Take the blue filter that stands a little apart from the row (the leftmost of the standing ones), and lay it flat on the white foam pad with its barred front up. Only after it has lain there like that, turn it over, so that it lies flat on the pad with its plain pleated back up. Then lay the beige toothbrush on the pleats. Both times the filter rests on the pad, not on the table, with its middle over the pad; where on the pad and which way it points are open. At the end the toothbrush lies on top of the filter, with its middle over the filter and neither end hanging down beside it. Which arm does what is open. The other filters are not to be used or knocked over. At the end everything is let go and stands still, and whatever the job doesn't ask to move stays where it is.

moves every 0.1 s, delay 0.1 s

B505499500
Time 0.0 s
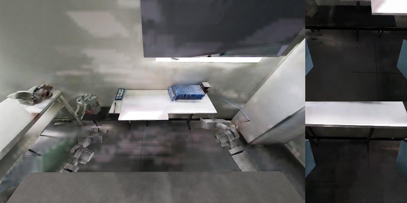C545 R606672367504566575600495498082e608637251 L400689352498568573600501503082e398640235 E500545

R500498501 L500498501 B510498500
R500498501 L501498501 B515497500
B517496500
B518495500
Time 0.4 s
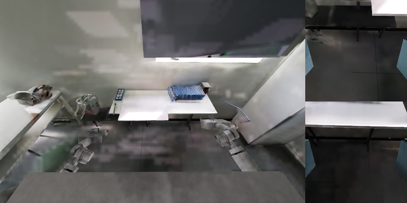C545 R606672367504566575600495498082e608637250 L400689352498568573600501503082e398640235 E500545

B518495500
B518495500
B518495500
B518495500
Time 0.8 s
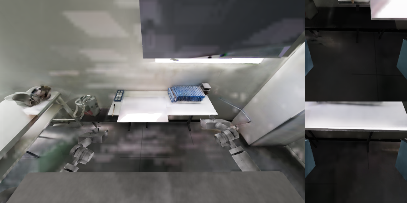C545 R606672367504566575600495498082e608637250 L400689352498568573600501503082e398640235 E500545

B518495500
B518496500
B518496500
B518496500
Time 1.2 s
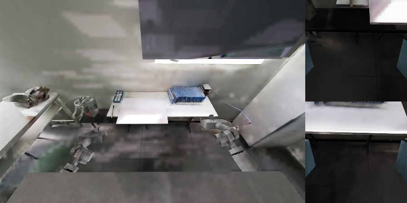C545 R606672367504566575600495498082e608637250 L400689352498568573600501503082e398640235 E500545

B518495500
B518495500
B518495500
B518495500
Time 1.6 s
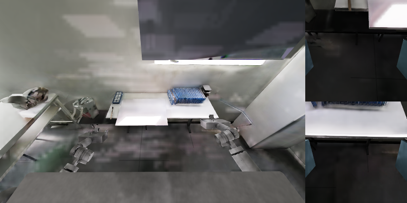C545 R606672367504566575600495498082e608637250 L400689352498568573600501503082e398640235 E500545

B518495500
B518495500
B518495500
B518496500
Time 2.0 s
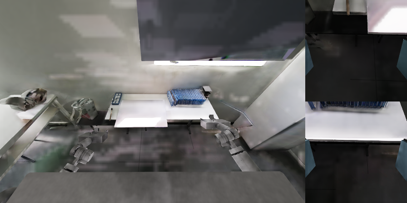C545 R606672367504566575600495498082e608637250 L400689352498568573600501503082e398640235 E500545

B518496500
B518496500
B518495500
B519495500
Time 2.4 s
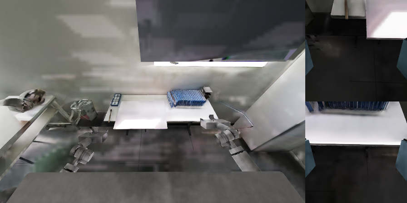C545 R606672367504566575600495498082e608637250 L400689352498568573600501503082e398640235 E500545

B519495500
B519495500
B518495500
B518495500
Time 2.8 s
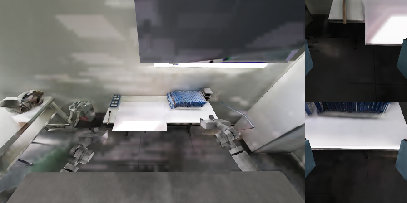C545 R606672367504566575600495498082e608637250 L400689352498568573600501503082e398640235 E500545

B518495500
B518496500
B518496500
B518496500
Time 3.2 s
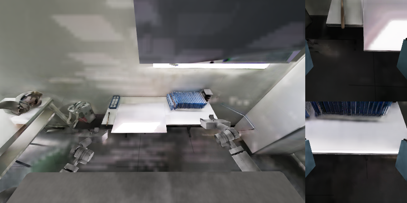C545 R606672367504566575600495498082e608637250 L400689352498568573600501503082e398640235 E500545

B518495500
B518495500
B518495500
B518495500
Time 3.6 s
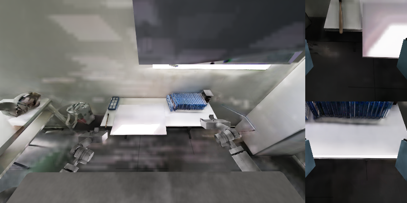C545 R606672367504566575600495498082e608637250 L400689352498568573600501503082e398640235 E500545

B518495500
B518495500
B518495500
B518495500
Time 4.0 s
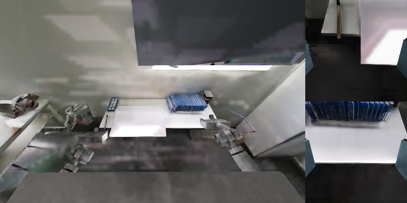C545 R606672367504566575600495498082e608637250 L400689352498568573600501503082e398640235 E500545

B518496500
B518496500
B518496500
B518495500
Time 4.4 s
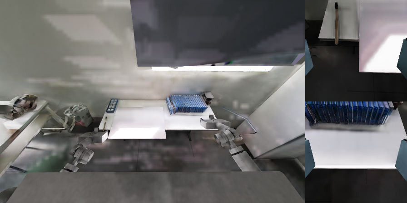C545 R606672367504566575600495498082e608637250 L400689352498568573600501503082e398640235 E500545

B518495500
B518495500
B518495500
B518495500
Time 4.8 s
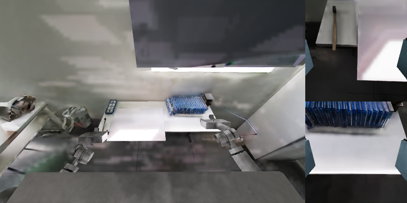C545 R606672367504566575600495498082e608637250 L400689352498568573600501503082e398640235 E500545

B518495500
B519495500
B519495500
B519496500
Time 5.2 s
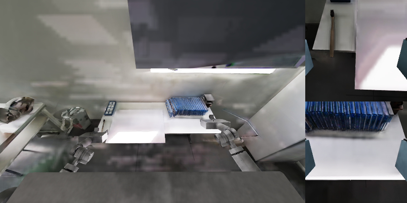C545 R606672367504566575600495498082e608637250 L400689352498568573600501503082e398640235 E500545

B518496500
B518496500
B518495500
B518495500
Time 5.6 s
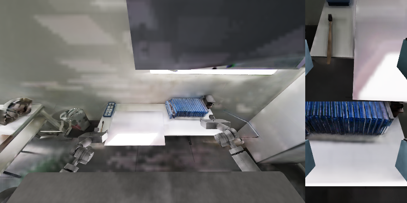C545 R606672367504566575600495498082e608637250 L400689352498568573600501503082e398640235 E500545

B518495500
B518495500
B518495500
B518495500
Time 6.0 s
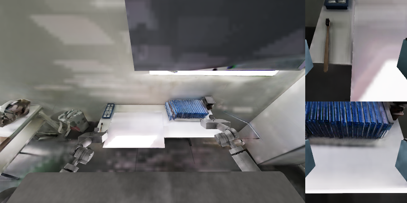C545 R606672367504566575600495498082e608637250 L400689352498568573600501503082e398640235 E500545

B518495500
B518495500
B518496500
B518496500
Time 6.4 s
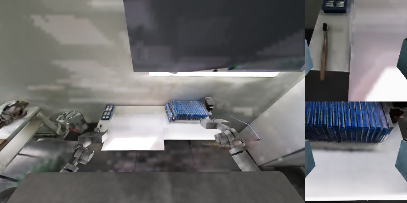C545 R606672367504566575600495498082e608637250 L400689352498568573600501503082e398640235 E500545

B518496500
B518495500
B518495500
B518495500
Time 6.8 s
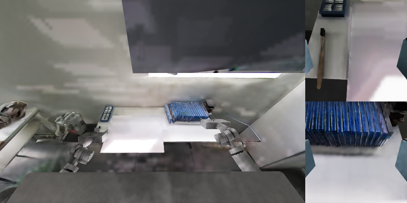C545 R606672367504566575600495498082e608637250 L400689352498568573600501503082e398640235 E500545

B518495500
B518495500
B518495500
B518495500
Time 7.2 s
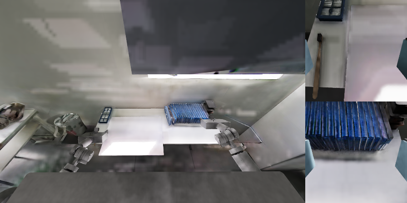C545 R606672367504566575600495498082e608637250 L400689352498568573600501503082e398640235 E500545

B518496500
B518496500
B518496500
B518495500
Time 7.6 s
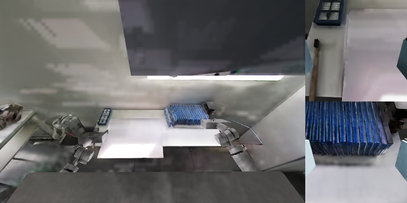C545 R606672367504566575600495498082e608637250 L400689352498568573600501503082e398640235 E500545

B518495500
B519495500
B519495500
B519495500
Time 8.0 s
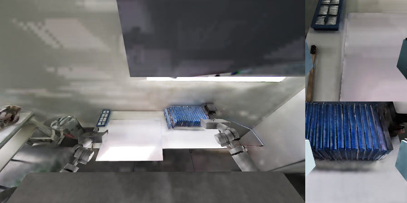C545 R606672367504566575600495498082e608637250 L400689352498568573600501503082e398640235 E500545

B518495500
B518495500
B518495500
B518496500
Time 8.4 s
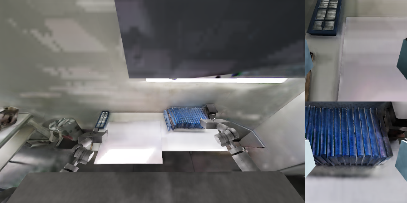C545 R606672367504566575600495498082e608637250 L400689352498568573600501503082e398640235 E500545

B518496500
B518496500
B518495500
B518495500
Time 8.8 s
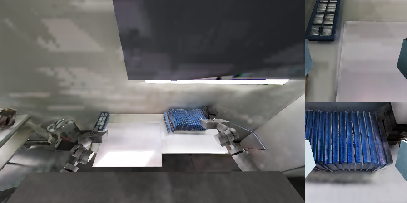C545 R606672367504566575600495498082e608637250 L400689352498568573600501503082e398640235 E500545

B518495500
B518495500
B518495500
B518495500
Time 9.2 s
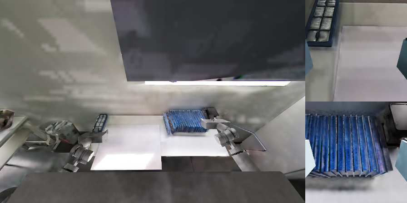C545 R606672367504566575600495498082e608637250 L400689352498568573600501503082e398640235 E500545

B518495500
B518495500
B518496500
B518496500
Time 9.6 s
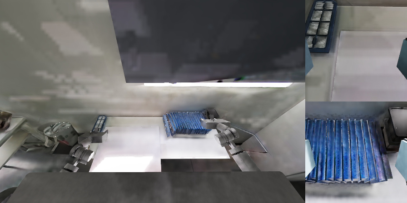C545 R606672367504566575600495498082e608637250 L400689352498568573600501503082e398640235 E500545

B518496500
B518495500
B518495500
B518495500
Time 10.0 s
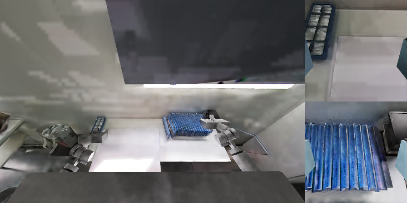C545 R606672367504566575600495498082e608637250 L400689352498568573600501503082e398640235 E500545

B518495500
B514496500
B509498500
hold
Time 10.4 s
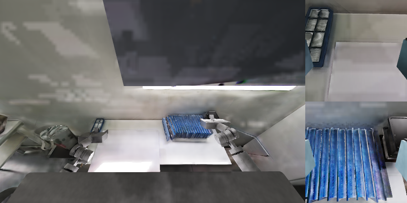C545 R606672367504566575600495498082e608637250 L400689352498568573600501503082e398640235 E500545

hold
hold
R494500497500500500492 L497498496499500500489
R488500494501499500492 L493497493498499500489
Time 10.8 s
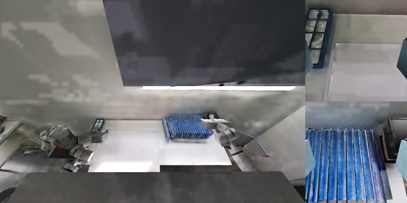C545 R605672367504565576600495498078e608637249 L400688352498568573600500503076e397640234 E500545

R478500489502498501489e505501488 L488495487496498500486
R470501485502498501491e505501485 L484492481495498499489
R460502480502496500489 L479490476493498499485
R454501477503496501491 L475488472492497500488
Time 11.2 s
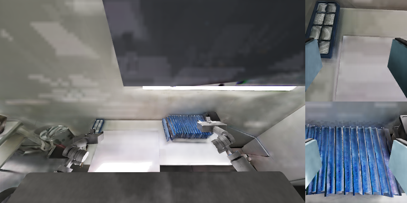C545 R595672362502563577600496501066e607638245 L394686345497573568600499506061e393639232 E500545

R452501476503496502488 L473487471492497500485
R452502476503496502491e482502477 L473487471492497499489
R451502476503496502489e482501478 L473487471492497499485
R451501476503496501491 L473487470491497500488
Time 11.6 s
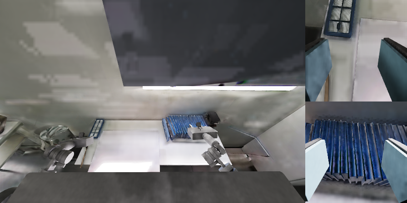C545 R572672351495559581600498507049e596639233 L381680330495582557599499511038e388638230 E500545

R452501476503497501488 L473487470491497500487
R452501476503496502491 L474487471492497499490
R452502476502496502489e487497484 L481488474494495496500e602501560
R453502476502497501492e491497488 L489491476494496495500e557491552
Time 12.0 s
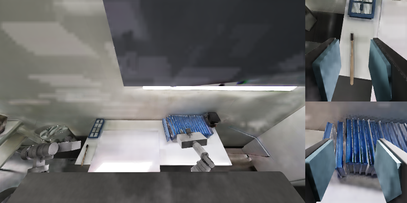C545 R554672342490554583599500512036e587638225 L370675319492588546599502513026e403639236 E500545

R457501479503496501500 L491491489497496497500
R465500482503497501500 L493495492
R476501487 L495497496
R484501492500499500500e508502506
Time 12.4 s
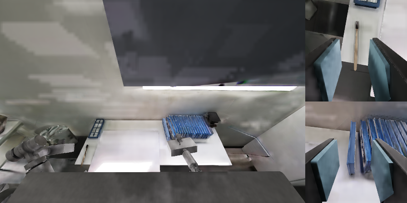C545 R536672333486551585599500516031e583637220 L366673313493591542599499517025e416637250 E500545

R492500496e512503509
hold
hold
hold
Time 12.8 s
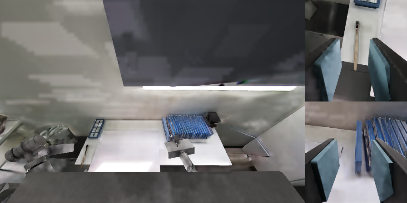C545 R534672333485551585599500517031e584638222 L366672313493591542599499517025e416638251 E500545

R500507500e502507500 L500507500e500507501
R500514500e502514500 L500514501e500514501
R500517500e501518499 L500518500e500517501
R500518500e501518499 L500518500e500517501
R500518500e501518499 L500518500e500518500
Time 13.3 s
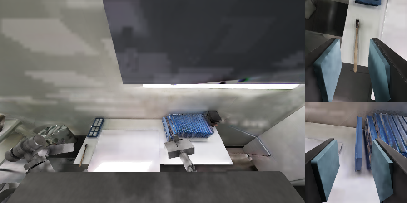C545 R534672333485551585599500517031e584637222 L366672313493591542599499517025e416636251 E500545

R501518500e501518499 L500518500e499518500
R501518500e501517499 L500518500e499518500
R500518500e500517499 L500518500e500517500
R500518500e500517499 L500518500e500517501
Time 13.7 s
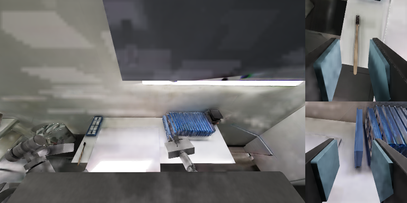C545 R534672333486551585599500517031e585637222 L366672313493591542599499517025e416636251 E500545

R500518500e501518499 L500518500e500518501
R500518500e501518499 L500518500e499518500
R500518500e501518499 L500518500e499518500
R500517500e501518499 L500518499e500518500
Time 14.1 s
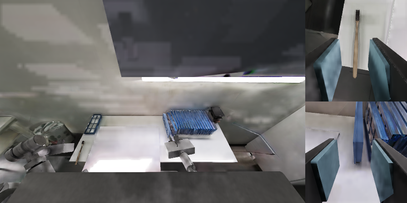C545 R534672333486551585599500517031e585637222 L366672313493591542599499517025e416636251 E500545

R500512500e501512499 L500512500e500512500
R500506500e501505499 L500506500e500505500
R500502500e500503499 L501503500e500503501
R500503500e500504499 L501503500e499504501
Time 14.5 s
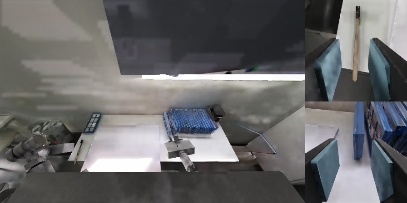C545 R534673333486551585599500517031e585638222 L366672314493590542599499517025e416637251 E500545

R500503500e500505499 L500503500e498505502
R500503500e501506499 L500503499e498506503
R500504500e501505499 L500503500e499504501
R500503500e501503499 L500503500e499503501
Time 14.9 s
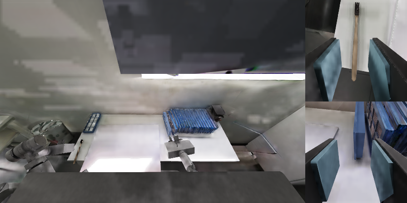C545 R534672333486551585599500517031e585637222 L367673313494591542599499517025e417637251 E500545

R500503500e500504499 L500503500e499504502
R500503500e500505499 L500503500e499505502
R500503500e500506499 L500503500e498506503
R500503500e501505499 L499503500e499505501
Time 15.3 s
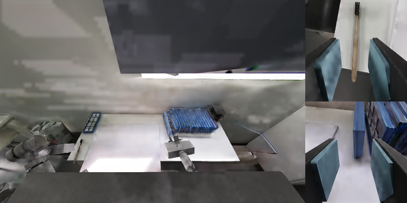C545 R534673333486551585599500517031e585637222 L367673313494591542599499517025e417636251 E500545

R500503500e501503499 L500503500e499503501
R500503500e501504499 L500503500e499504501
R500503500e500505498 L500503500e499505502
R501503500e500506498 L500503500e499506503
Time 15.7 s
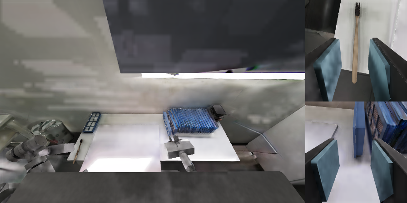C545 R534673333486551585599500517031e585637222 L367673313494591542599499517025e417636251 E500545

R500502500e501504499 L500502500e499504501
Re501502499 Le499501501
Re501501499 Le499501501
Re501501499 Le499501501
Re501501499 Le499501501
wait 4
R500503502
R500506505
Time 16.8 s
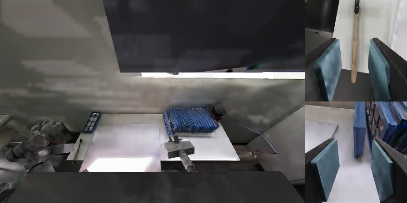C545 R534673333486551585599500517031e585637223 L367673313494591542599499517025e417636251 E500545

R500509510e508503516
R501512514500501500500e509503522
R500512517
R499511519
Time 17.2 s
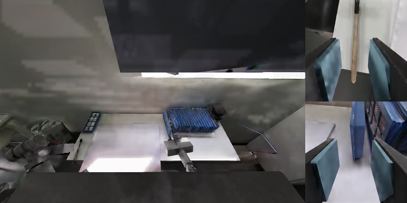C545 R534677337486551585599500516031e586638229 L367673313494591542599499517025e417636251 E500545

R498508519
R498505518
R498504517e505499524
R498503517e506499525
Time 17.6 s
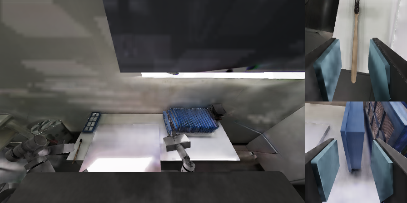C545 R533680346486551585599501516031e586638237 L367673313494591542599499517025e417636251 E500545

R497501515
R498502513
R499502509
R499501506
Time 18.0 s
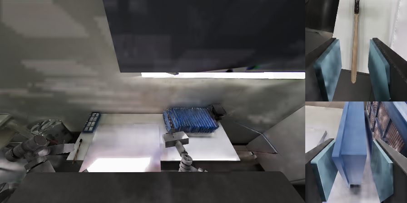C545 R533681351487551585599500516031e587637244 L367673313494591542599499517025e417636251 E500545

R499500503501501500469e505499509
R500500501501501500469e505500506
R500500500500499500484
R500501500500500500484
